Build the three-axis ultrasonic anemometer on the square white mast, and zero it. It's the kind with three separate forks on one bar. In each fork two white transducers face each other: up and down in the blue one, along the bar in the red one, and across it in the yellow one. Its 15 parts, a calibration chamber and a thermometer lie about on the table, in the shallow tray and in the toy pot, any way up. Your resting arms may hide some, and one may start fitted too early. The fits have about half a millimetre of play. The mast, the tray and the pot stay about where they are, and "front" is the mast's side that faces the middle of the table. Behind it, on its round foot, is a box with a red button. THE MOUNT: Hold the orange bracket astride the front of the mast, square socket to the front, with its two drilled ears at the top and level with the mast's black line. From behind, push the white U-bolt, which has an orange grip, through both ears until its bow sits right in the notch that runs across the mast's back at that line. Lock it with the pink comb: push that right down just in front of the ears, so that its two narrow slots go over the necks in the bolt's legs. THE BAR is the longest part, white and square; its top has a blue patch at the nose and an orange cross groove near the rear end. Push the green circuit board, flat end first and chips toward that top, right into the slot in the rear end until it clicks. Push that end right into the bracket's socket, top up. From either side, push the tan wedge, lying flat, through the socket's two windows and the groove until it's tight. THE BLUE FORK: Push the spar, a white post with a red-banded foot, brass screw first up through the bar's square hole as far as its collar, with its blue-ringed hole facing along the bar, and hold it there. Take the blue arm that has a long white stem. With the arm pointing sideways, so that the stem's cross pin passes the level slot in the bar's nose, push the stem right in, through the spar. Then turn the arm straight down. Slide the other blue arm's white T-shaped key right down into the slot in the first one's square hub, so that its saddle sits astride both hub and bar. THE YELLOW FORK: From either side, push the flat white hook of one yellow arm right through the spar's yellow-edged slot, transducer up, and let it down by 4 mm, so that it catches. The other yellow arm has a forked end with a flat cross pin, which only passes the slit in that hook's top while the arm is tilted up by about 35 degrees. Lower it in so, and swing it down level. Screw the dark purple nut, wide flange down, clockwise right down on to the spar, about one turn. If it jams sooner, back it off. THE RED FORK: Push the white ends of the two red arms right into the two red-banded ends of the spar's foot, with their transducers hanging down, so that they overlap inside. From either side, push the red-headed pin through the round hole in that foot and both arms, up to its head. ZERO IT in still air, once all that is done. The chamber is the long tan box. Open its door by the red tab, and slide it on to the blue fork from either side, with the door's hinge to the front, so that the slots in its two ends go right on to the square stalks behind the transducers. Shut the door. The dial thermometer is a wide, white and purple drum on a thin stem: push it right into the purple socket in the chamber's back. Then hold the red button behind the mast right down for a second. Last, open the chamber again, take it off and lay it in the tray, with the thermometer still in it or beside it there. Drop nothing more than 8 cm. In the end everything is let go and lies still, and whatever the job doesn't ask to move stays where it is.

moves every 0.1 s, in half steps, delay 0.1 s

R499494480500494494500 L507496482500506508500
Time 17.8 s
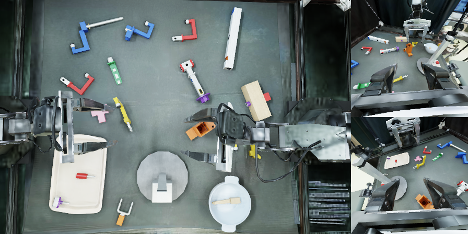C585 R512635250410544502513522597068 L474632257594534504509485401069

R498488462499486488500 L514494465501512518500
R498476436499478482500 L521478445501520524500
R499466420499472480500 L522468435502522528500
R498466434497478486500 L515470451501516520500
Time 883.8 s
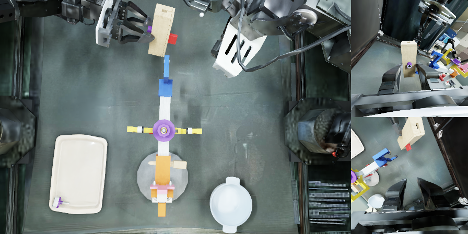C585 R528613296476596513550501587029 L498628312597511477484457411037

R465524510502494498500 L541504484529524482490
R478512505 L545506481529524482490
R488506503 L531506484517516489490
R490504501 L525506487513514489490
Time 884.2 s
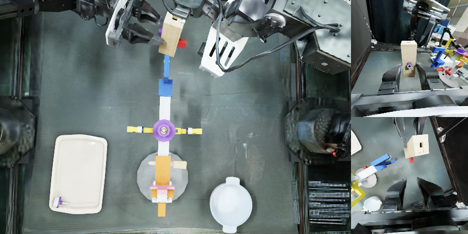C585 R524616298477596513546499589029 L504628310594506466468477408037

R490504501 L523504489513512489490
R490504503 L525504489513514489490
R490504501 L521504489510512491490
R492506500 L519504489508510492490
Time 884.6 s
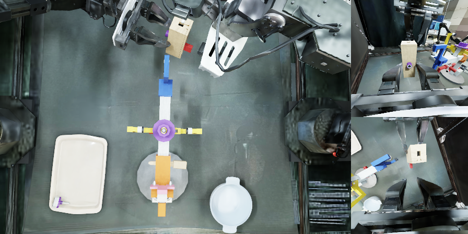C585 R524616298477596513546499589029 L508628308591504460460489409037

R492504502 L517504489508508492490
R492504500 L517504489508508492490
R492504500 L519502489508510494490
R492504500 L516502491506508496490
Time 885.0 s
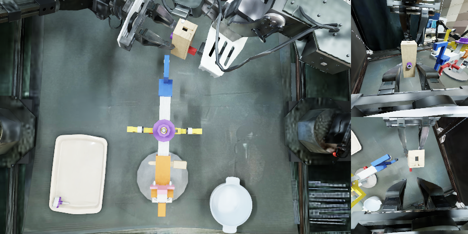C585 R524616298477596513546499589029 L511629307590502456456497410037

R492504500 L510502493
R492504502 L504504496
R492504500 L502502496
R494504498 L502504496
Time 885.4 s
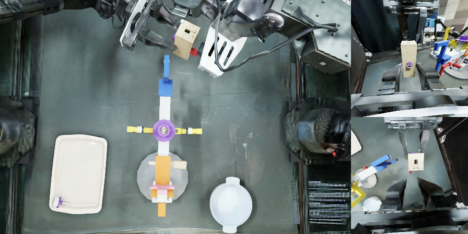C585 R524617298477596513546499589029 L512629307589502454454500411037

R494502500 L502504496
R494502498 L502506496
R494502500 L502504496
R494502500 L502504496
R494502500 L502502494
R496504500
R496504500 L502504498
R496500500
R496502500
R496500500
hold
R496502500
R496502498
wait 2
R494514500
R492526502
R490534501
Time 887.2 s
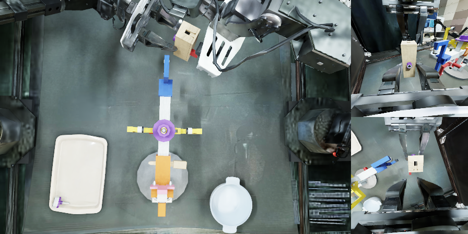C585 R523617298476596513546499589029 L512629306588502453453499412037

R494540498
R496540498
R498538498498498498500
R498532498
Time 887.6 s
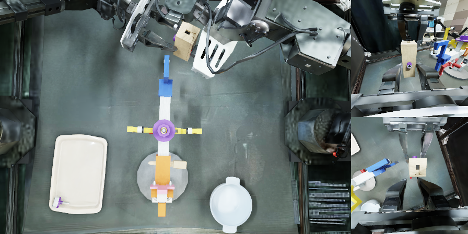C585 R521622299475596514546499589029 L512629306588501453453499412037

R500530498
R500526496
R502522498
R500522498
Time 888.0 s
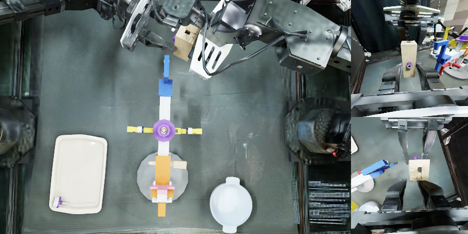C585 R520626299475596513545499589029 L512629306588501453453499412037

R500522498
R502522498
R502516498
R502512496
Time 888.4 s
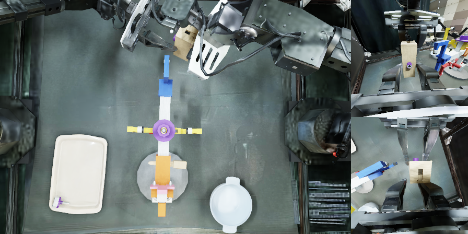C585 R520628299475596513545499589029 L512629306588501453453499412037

R502510496
R502510496
R504510496
R502510496
R502510496
R504510496
R502508496
R502510496
R502510496
R502510496
R504510498
R502506498
R502504498
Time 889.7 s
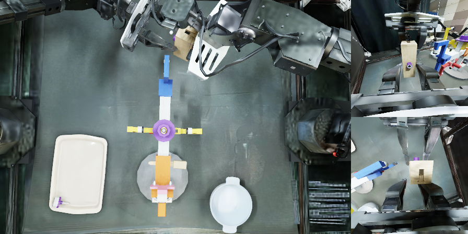C585 R520629299476596513545499589029 L512629306588501453453499412037

R502504498
R502504498
R502502498
hold
R502502498
R502504498
R502504498
R504504500
R502502498
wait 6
R502502498498500500471
R502502500500500500471
R500500500500500500484
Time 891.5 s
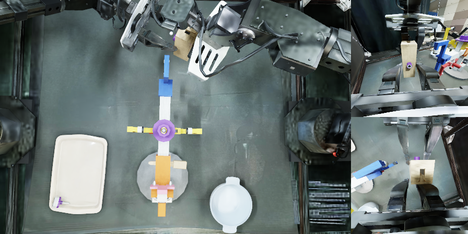C585 R520629299476596512545500589011 L512629306588502453453499412037

R500500500500500500493
R498500500500500500493
R500500500500500500493
R500498500
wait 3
R504500502500484500493
R508500502500468500493
R510498501498460502493
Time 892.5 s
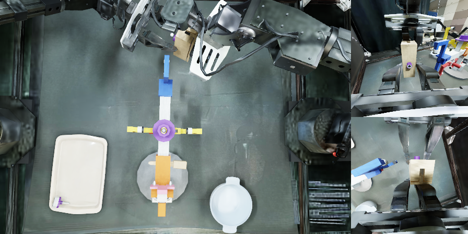C585 R521629299476596511539499592007 L512629306588502453453499412037

R512500499498458502493
R512498499498460502493 L502498496
R512498499498460502493
R512498501498460502493
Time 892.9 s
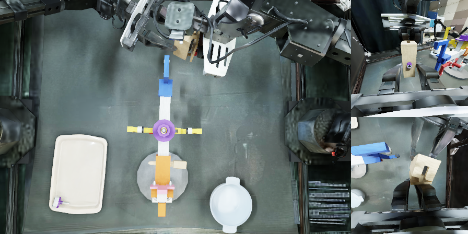C585 R523629300474597504513499599007 L512629306588502453453499412037

R512498501498458502493 L502498498
R512498503498458502493
R512500503496458502493
R510498505496460502493
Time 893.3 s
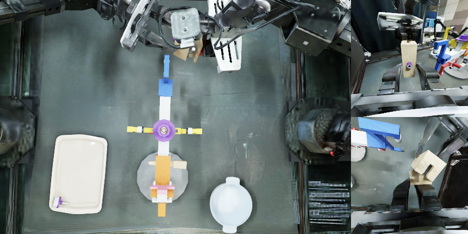C585 R525629300474597497485499599007 L512629306588502453453499412037

R509498510496460502493
R507498512498460502493 L498498502
R507498512498460502493 L500498502
R505498512498460502493
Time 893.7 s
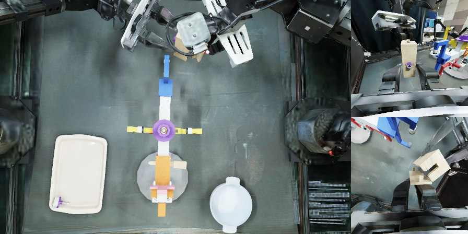C585 R527629301475596490459499591007 L512629306588502453453499412037

R505498512498460500493
R503498514498460500493
R505498514498460500493
R503500514498460502493
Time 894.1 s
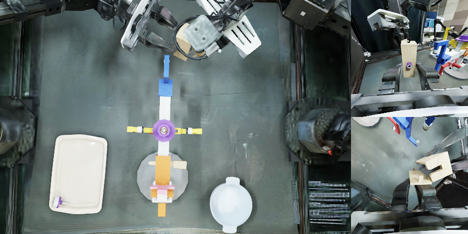C585 R528629303480597483436500577007 L512629306588502453453499412037

R501500512496458502493
R501500514496458500493
R501498514498460500493
R501498512498460502493
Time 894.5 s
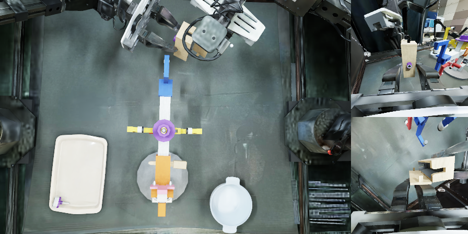C585 R529629306485596478418500557007 L512629306588502453453499412037

R499498514498460502493
R499498514498458500493
R499498514498458500493
R497498514498458500493
